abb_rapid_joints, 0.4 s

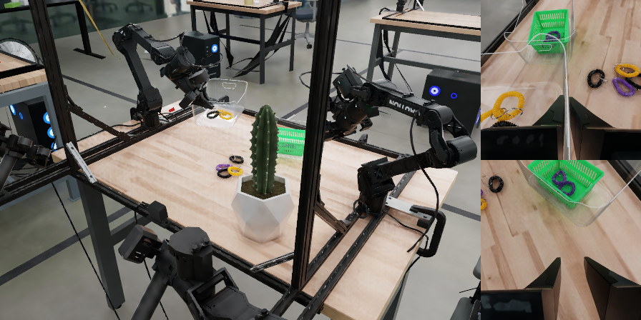R joints -24 41 39 -53 1 -1, 86 -280 155, 25 54 -80, 91 -41 1, 23. L joints -6 60 41 -29 -24 -18, 37 170 168, 34 -65 -68, -92 -39 -9, 3. Camera -941 -711 695, 69 53 -50, 61 -80 0
T_ROB_R: MoveAbsJ [-23.9,40.5,38.8,-52.8,0.7,-0.8], vmax, fine, tool0;
T_ROB_R: g_MoveTo 23.3;
T_ROB_L: MoveAbsJ [-5.6,60.0,41.0,-29.4,-24.3,-18.1], vmax, fine, tool0;
T_ROB_L: g_MoveTo 2.8;

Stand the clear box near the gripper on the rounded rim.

T_ROB_R: g_MoveTo 24.1;
T_ROB_L: MoveAbsJ [-4.9,65.8,48.0,-30.1,-24.1,-17.3], vmax, fine, tool0;
T_ROB_L: g_MoveTo 0.0;
